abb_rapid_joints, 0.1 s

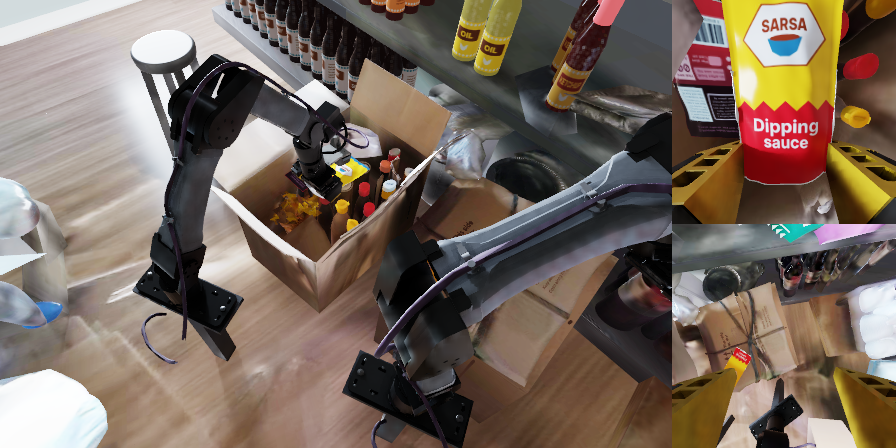R joints -46 76 97 -82 -5 -9, 202 -421 652, 40 -28 -87, -58 -81 0, 93. L joints -13 122 72 -30 1 7, 394 131 302, 17 -7 -98, -35 -94 0, 68. Camera -202 -189 1094, 53 24 -82, 42 -91 0
T_ROB_R: MoveAbsJ [-46.3,75.8,96.6,-82.2,-5.2,-9.4], vmax, fine, tool0;
T_ROB_R: g_MoveTo 93.0;
T_ROB_L: MoveAbsJ [-13.4,122.3,72.3,-29.8,1.5,6.8], vmax, fine, tool0;
T_ROB_L: g_MoveTo 67.7;

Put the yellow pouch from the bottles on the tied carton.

T_ROB_L: MoveAbsJ [-14.1,111.4,75.3,-39.2,2.1,6.9], vmax, fine, tool0;
T_ROB_L: g_MoveTo 62.1;
